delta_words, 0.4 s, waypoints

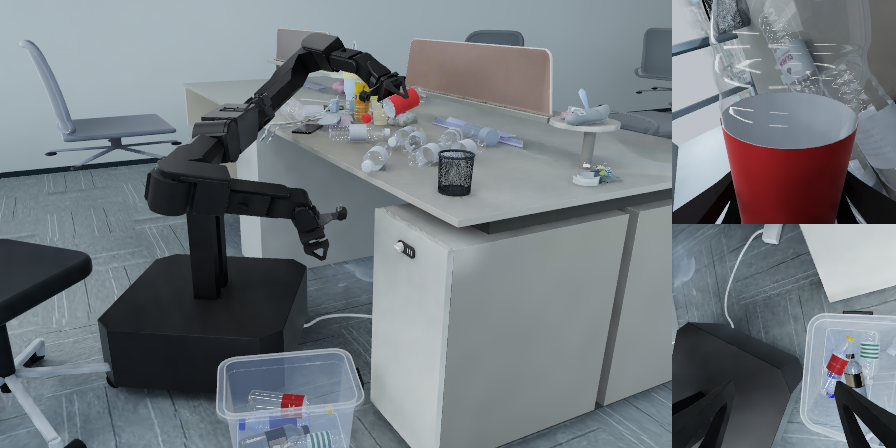R -45 611 1492, 28 86 43, 22 38 -90, 77. L 213 282 1882, 55 48 -68, -6 84 55, 59. Camera 1184, 0 34 94, 100 0 0

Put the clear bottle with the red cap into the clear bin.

R right 25 up 143 away 52 tipaway 6 ccw 3 tipright 11 open 1 L left 96 down 5 near 95 tipnear 8 cw 15 tipright 15 close 11
